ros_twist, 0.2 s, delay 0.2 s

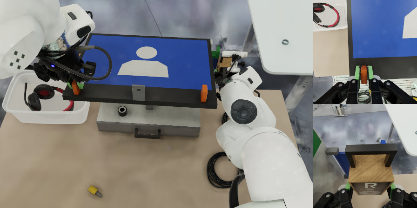R 740 -287 213, 87 -3 -50, -4 -100 0, 57. L 468 162 463, 21 -1 -98, -4 -100 0, 13. Camera 24 -54 1009, 58 2 -82, 3 -100 0

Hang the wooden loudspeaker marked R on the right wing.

right_twist: {linear: {x: 0.016, y: 0.000, z: -0.002}, angular: {x: 0.00, y: 0.00, z: 0.00}}
right_gripper: {position: 0.017}
left_twist: {linear: {x: -0.002, y: -0.001, z: 0.008}, angular: {x: 0.00, y: 0.00, z: 0.00}}
left_gripper: {position: 0.000}
